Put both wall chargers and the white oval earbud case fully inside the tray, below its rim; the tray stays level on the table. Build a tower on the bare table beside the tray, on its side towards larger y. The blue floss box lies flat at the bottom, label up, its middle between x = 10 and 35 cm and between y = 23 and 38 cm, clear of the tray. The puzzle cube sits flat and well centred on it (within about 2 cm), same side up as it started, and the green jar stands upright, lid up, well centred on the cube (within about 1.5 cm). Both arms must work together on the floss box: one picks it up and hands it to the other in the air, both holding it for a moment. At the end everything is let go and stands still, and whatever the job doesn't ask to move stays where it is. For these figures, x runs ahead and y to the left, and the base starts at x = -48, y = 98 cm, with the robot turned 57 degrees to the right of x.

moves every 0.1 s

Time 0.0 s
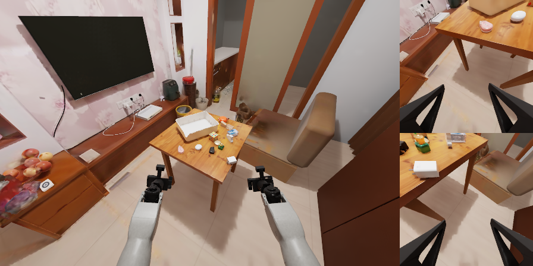C540 R588688362507561579599485502089e582657211 L444685362492560580599515499089e452657210 E500540

R500493500 L500493500 B500500502
R502485500 L500483501
R502469500 L500468501
R502457500 L500455501
R502453502 L501451502
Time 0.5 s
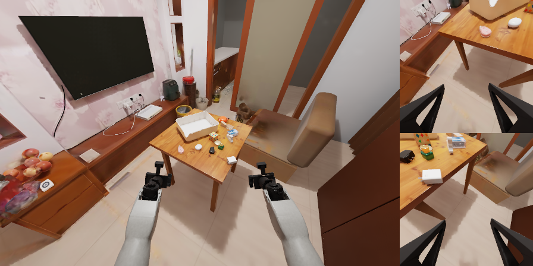C540 R587678362507562578599485503089e583657212 L444675361492561578599515499089e452657211 E500540

R502456502 L500453504
R502468501 L500465503
R503478501 L500475502
R502489500 L501487501
R502496499 L500494501
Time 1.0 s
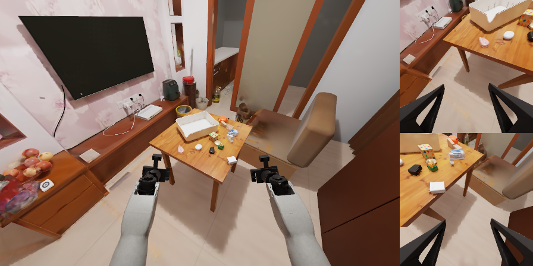C540 R587666362508562578599484503089e584657214 L444664362491561579599515499089e450657214 E500540

R503499499 L501496501
R502499499 L501496501
R502499500 L500497501
L500498501
hold
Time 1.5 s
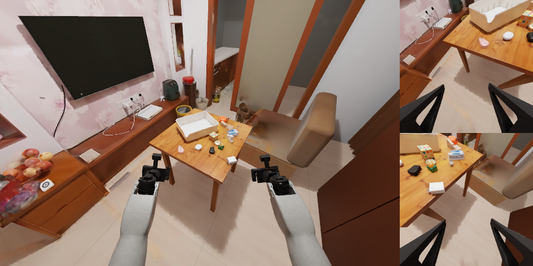C540 R587666362508561579599485502089e584657215 L444663362492560579599515499089e450657214 E500540

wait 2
B505499501
B510499501
B515498501
B518498501
B519497502
B520497501
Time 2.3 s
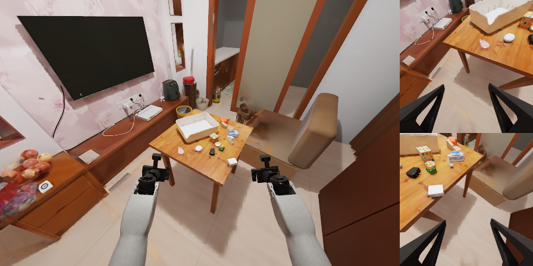C540 R586664365508561578599485502089e582656217 L442661366492560579599515498089e448655217 E500540

B520497501
B520497501
B520497501
B520497502
B520497502
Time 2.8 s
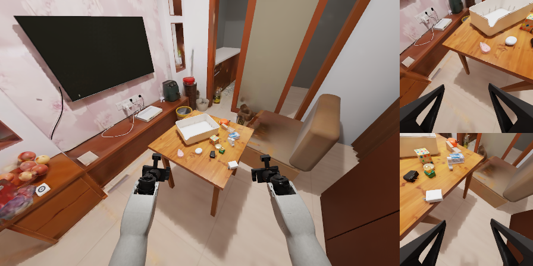C540 R584664365508561579599485502089e581656217 L441662365492560579599515499089e447656217 E500540

B520497501
B520497501
B520497501
B520497501
B520497501
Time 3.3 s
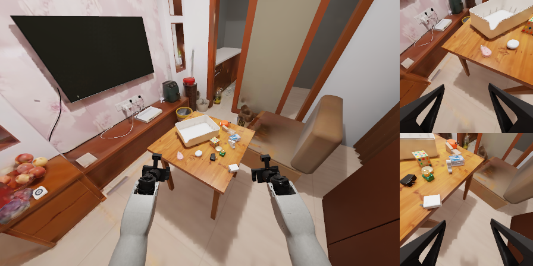C540 R587667365508561578599485502089e583659217 L443664366493560579599515498089e449658217 E500540

B520497501
B519496501
B519496502
B519496502
B520497501
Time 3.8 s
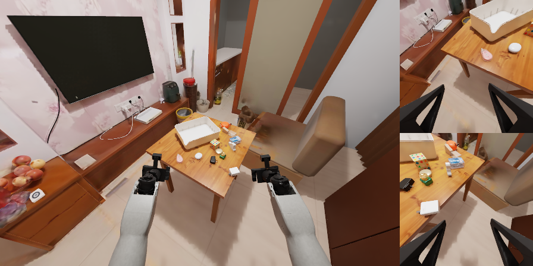C540 R586666363508561578599485502089e582657215 L442663364492560579599515498089e448657215 E500540

B520497501
B520497501
B520497501
B520497501
B520497501
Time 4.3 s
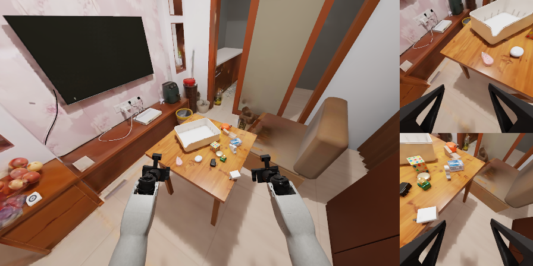C540 R587665362508561579599485502089e583656214 L444662362492560579599515499089e449656214 E500540

B520497502
B520497502
B520497502
B520497501
B520497501
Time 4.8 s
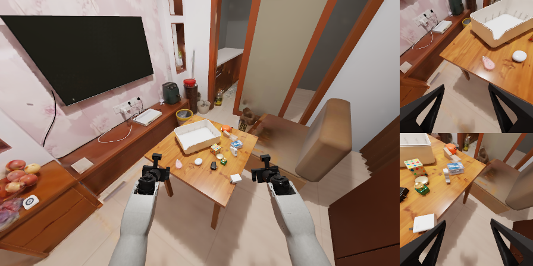C540 R587662363508561579599485502089e583653215 L443659364492560579599515499089e449653215 E500540

B520497501
B520496501
B520496501
B520496501
B520497501
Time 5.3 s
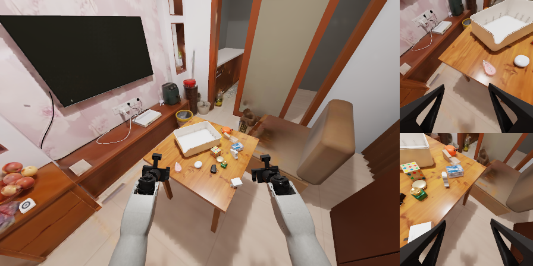C540 R583663365508561578599485502089e579654217 L439660366492560579599515498089e445654218 E500540

B519497501
B519497502
B519497502
B520497501
B520497501
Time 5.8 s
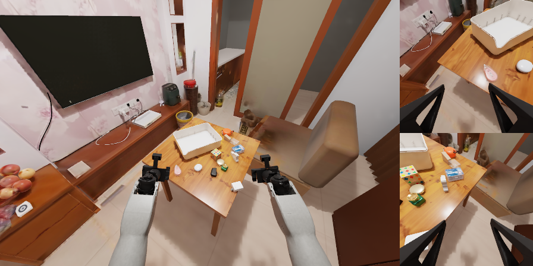C540 R587662366508561578599485501089e582654218 L443659367493560579599515498089e448653218 E500540

B520497501
B520497501
B520497501
B520497501
B520497502
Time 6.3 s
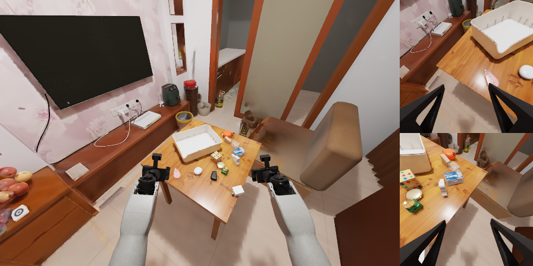C539 R583660370508561578599485502089e578651222 L439657371492560579599515498089e444651222 E500540

B520496502
B520496501
B520496501
B520497501
B520497501
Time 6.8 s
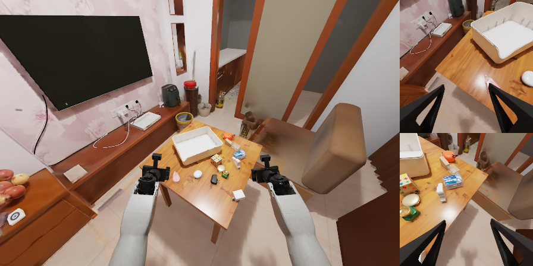C539 R587661367507561579599485503089e584652219 L443658366491560579599515500089e451652218 E500540

B520497502
B519497502
B519497501
B519497501
B520497501
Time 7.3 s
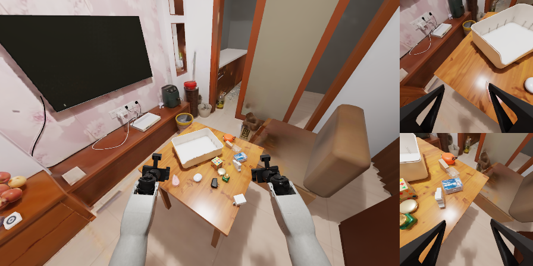C541 R583671362508561579599485502089e579662214 L439668362492560579599515499089e445662213 E500540

B520497501
B520497501
B520497501
B520496501
B520496502
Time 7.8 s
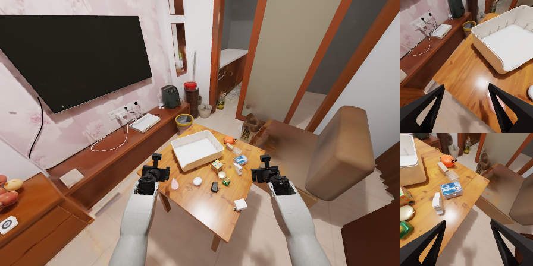C541 R586663360507561579599485503089e583654212 L442660359492560579599515499089e449654211 E500540

B520496502
B520497501
B520497501
B520497501
B520497501
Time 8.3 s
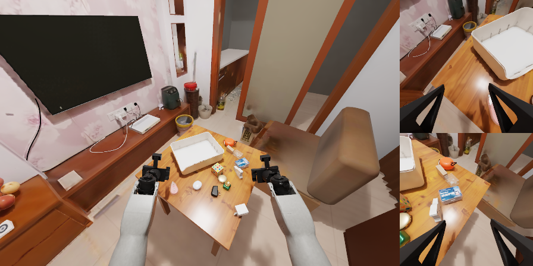C540 R585662361509561578599485500089e578654213 L441659364494560580599515497089e444653215 E500540

B520497501
B520497501
B519497502
B519497502
B519497501
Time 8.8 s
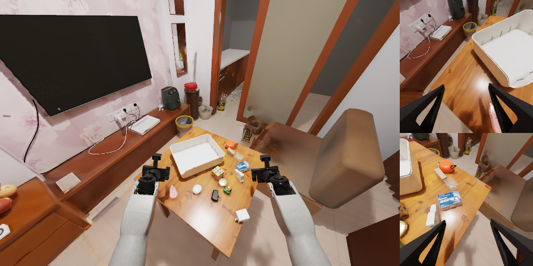C540 R588668365507561579599485503089e585659217 L444665364491560579599515500089e452659215 E500540

B520497501
B520496501
B520496501
B520496502
B520497502
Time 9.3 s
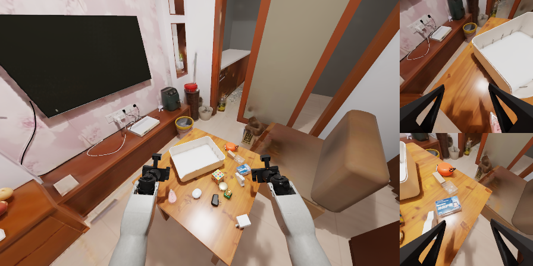C540 R583665367507561579599485503089e580657219 L439662366491560579599515500089e446657218 E500540

B520497501
B520497501
B520497501
B520497501
B520497501
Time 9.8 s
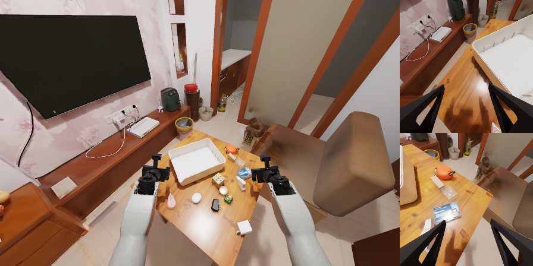C540 R584664363509561578599485501089e578655215 L440661365493560580599515497089e444655217 E500540

B520497501
B519497502
B519497502
B519497501
B520496501
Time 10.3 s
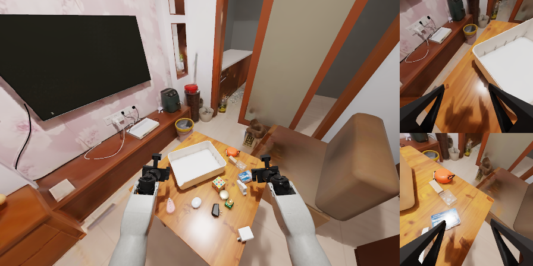C541 R585666361508561578599485501089e580658212 L441663362493560579599515498089e446658213 E500540

B515497501
B510497501
B505498501
hold
hold
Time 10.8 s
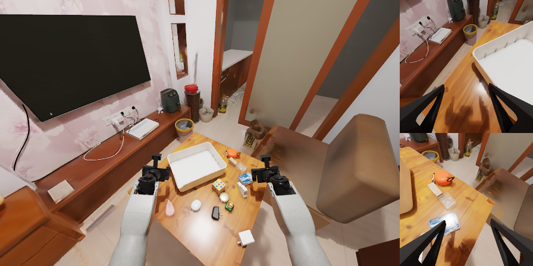C540 R587664365508561579599485502089e584655217 L443661365492560579599515499089e450655217 E500542

hold
E500587
E500587
E500544
hold
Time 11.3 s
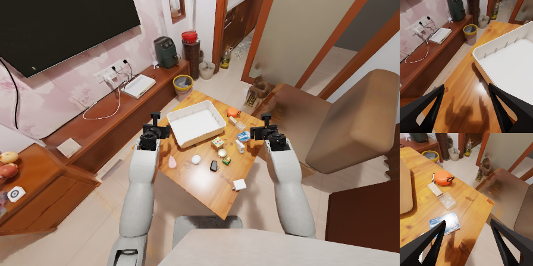C557 R587660365507561579599485503089e585651216 L443657364491560579599515499089e450651215 E500557

hold
R498501494500497500500 L500500494
R496501488499494500500 L499500488
R493504475498487501500 L496500475
R493507466498482500500 L494504464
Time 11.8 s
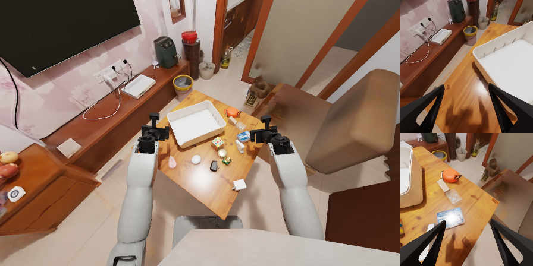C557 R584660359496562578598488515089e592650212 L442655359492559580599515500089e450651210 E500557

R493508459498476499500 L492505452
R492509455497472499500 L493505445
R488509454496467499495e583465474 L492505440
R487507451496463499495e588457480 L492506439
R487508448495459499495e590450487 L492505441
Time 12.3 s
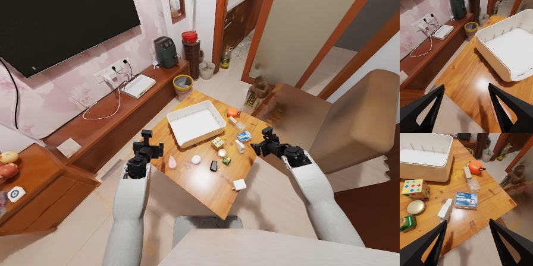C557 R580662344468564569586490550084e618640201 L439656334491560580599515500089e448647185 E500557

R486509443494456499500e590444493 L493504443e496480439
R485510438494452498500e586441500 L494503451e497481448
R484511434493449497500e582439507 L495503458e498481455
R485512431493447497495e576439514 L497503471
R487511429493446496495e568441520 L499503481
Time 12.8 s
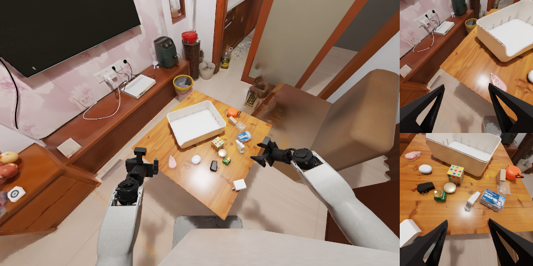C557 R573664328440567544553492584080e641626202 L436657315491561579599515500089e448640165 E500557

R489513427493446495495e559446524 L499501492
R490513427493447494500e548453527 L499500497
R491512432495451494500e535464526
R492512440496457494500e523475523
R492512464499475496500
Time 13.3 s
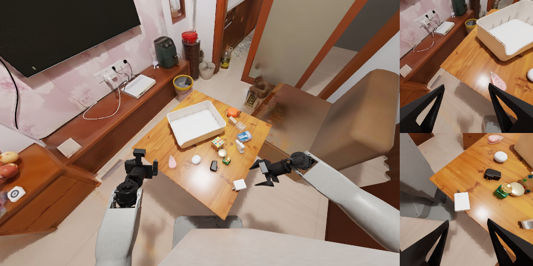C557 R567671297433573488484501599076e656612210 L436657314491560579599515500089e448639163 E500557

R487511482501488498500
R486511489500494499500
R488511494 Le494498499
R493505500 Le494499499
R498502502
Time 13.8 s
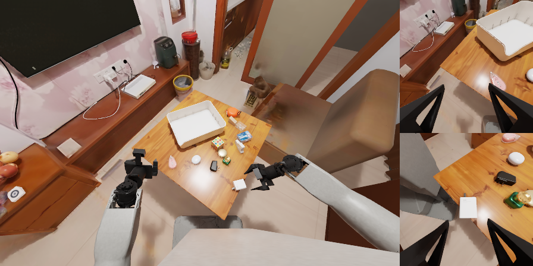C557 R562675293434573483476501597076e654614211 L436657314492560579599514500089e447639163 E500557

R500501501
hold
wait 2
R496504499
R491507499
R483513497
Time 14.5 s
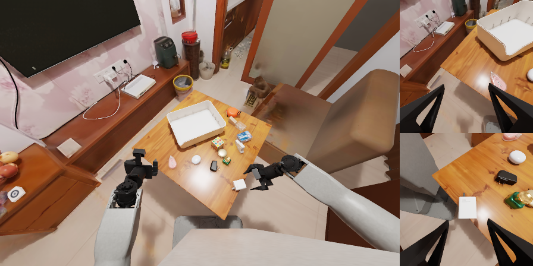C557 R560677293435574484476501597076e653615212 L436657314491560579599515500089e447639163 E500557

R478517496501501501500
R480517497
R485514497
R490511498
R492507500
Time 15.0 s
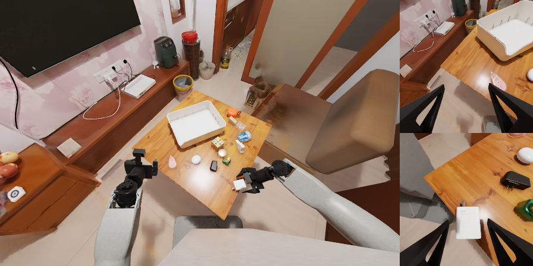C557 R553684291434574484477500597076e648621211 L436657314491560579599515500089e446639163 E500557

R494504500
R496503500
R497502500500500500460
R499502500500500500460
R499501500500500500460
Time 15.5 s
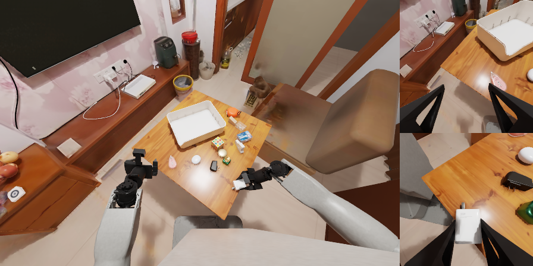C557 R552685291434574484477500597046e647622211 L436657314491560579599515500089e446639163 E500557

R499500500500500500460
R499500500500500500460
R499501500500500500460
R499496500
R499491500
R500481500
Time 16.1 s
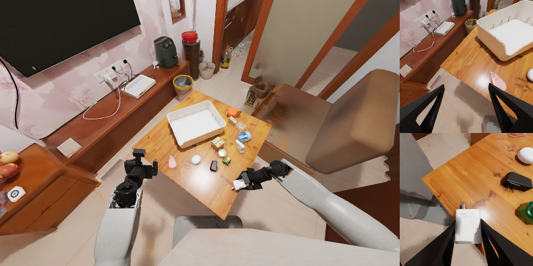C557 R551684291435574484477500597046e647621211 L436657314491560579599515500089e446639163 E500557

R500473499
R501470499
R502473500
R500480498
R500485498
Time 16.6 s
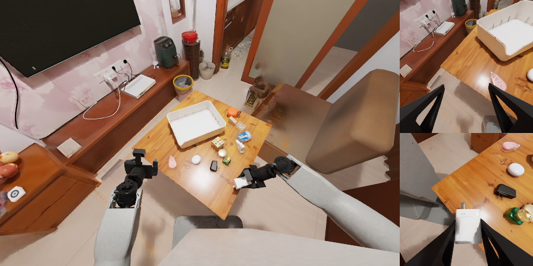C557 R551672291434574484477500597046e650618212 L436657314491560579599515500089e446639163 E500557

R501492499
R501496499
hold
R500499499
hold
R500498499
hold
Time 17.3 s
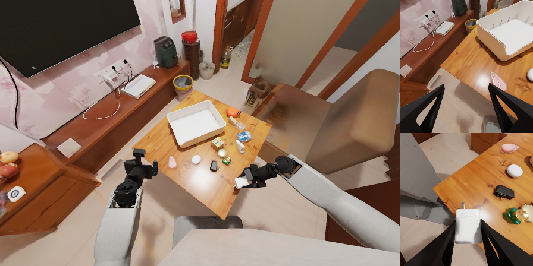C557 R551671291434574484476500597046e650618212 L436657314491560579599515500089e446639163 E500557

hold
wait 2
R498494503
R495488505500501500490
R488476514500502501490
R483466521500503501490
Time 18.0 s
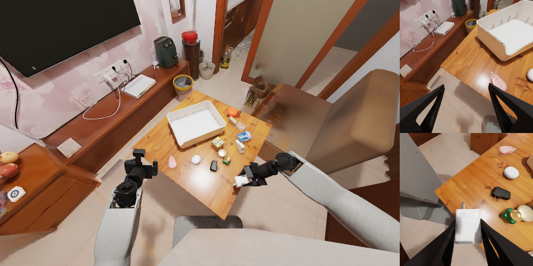C557 R550665293435574484478502598046e650618215 L436657314491560579599515500089e446639163 E500557

R475467532501503501490
R478478526502502501490
R475481532503503501490
R483490520
R476493529500503500490
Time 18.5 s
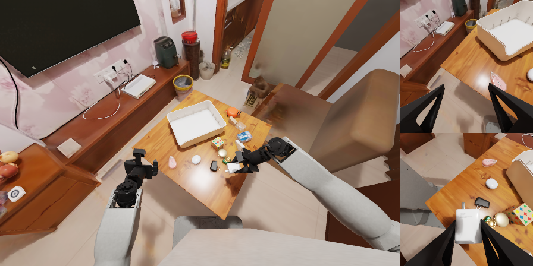C557 R540656305434574488483501599046e641625227 L436657314491560579599515500089e446639163 E500557

R480495524
R472494537502504501490
R464495543501505501490
R458499552501506500490
R454494555502506502490
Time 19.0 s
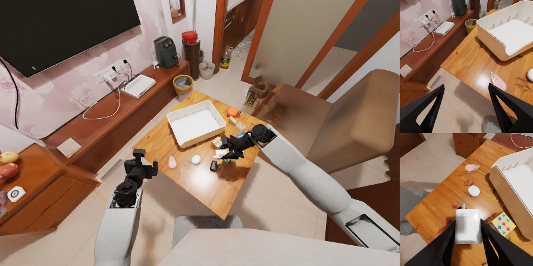C557 R525655324433574493491501600046e626632242 L436657314491560579599515500089e446639163 E500557

R455493554502506501490
R456496552501506501490
R455496552501506501490
R455496552501507501490
R454496552501506500490
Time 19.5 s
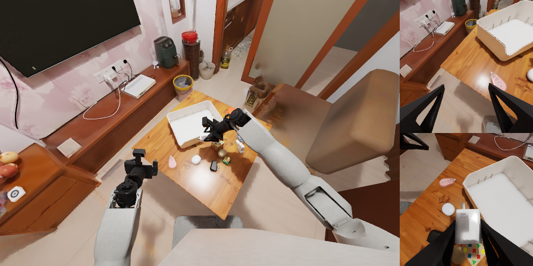C557 R505655348433574501503501600046e604635261 L436657314491560579599515500089e446639163 E500557

R454496551500506501490
R454495551501506501490
R454497550501506500490
R454498550501505500490
R455511546500505501490
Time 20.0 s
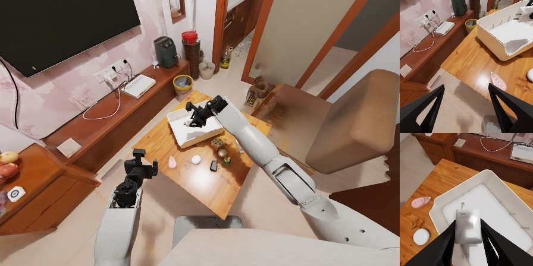C557 R485656373433574509514501599046e580630277 L436657314491560579599515500089e446639163 E500557

R459524542500504501490
R471540527500503500490
R481550514500503499490
R489547502
R497542499500502500490
